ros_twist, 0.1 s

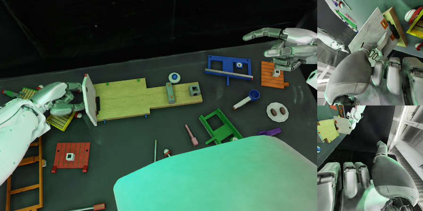R 480 -247 313, -7 99 -13, -83 1 56, 95, tips -61 -42 198, -63 -158 198, -25 -78 97, -5 -81 91, 14 -86 82. L 539 233 96, 1 -71 -70, 100 2 0, 14, tips -43 83 192, -44 106 193, -27 76 99, -5 78 94, 13 84 84. Camera 159 60 799, 41 -7 -91, -17 -98 0

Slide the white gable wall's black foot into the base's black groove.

right_twist: {linear: {x: 0.000, y: 0.000, z: 0.000}, angular: {x: 0.00, y: 0.00, z: 0.00}}
right_gripper: {position: 0.095}
right_thumb: {thumb_x: 0.000, thumb_y: 0.000, thumb_z: 0.000}
right_index: {index_x: 0.000, index_y: 0.000, index_z: 0.000}
right_middle: {middle_x: 0.000, middle_y: 0.000, middle_z: 0.000}
right_ring: {ring_x: 0.000, ring_y: 0.000, ring_z: 0.000}
right_little: {little_x: 0.000, little_y: 0.000, little_z: 0.000}
left_twist: {linear: {x: 0.013, y: -0.001, z: 0.000}, angular: {x: 0.00, y: 0.00, z: 0.00}}
left_gripper: {position: 0.000}
left_thumb: {thumb_x: 0.000, thumb_y: 0.000, thumb_z: 0.000}
left_index: {index_x: 0.000, index_y: 0.000, index_z: 0.000}
left_middle: {middle_x: 0.000, middle_y: 0.000, middle_z: 0.000}
left_ring: {ring_x: 0.000, ring_y: 0.000, ring_z: 0.000}
left_little: {little_x: 0.000, little_y: 0.000, little_z: 0.000}
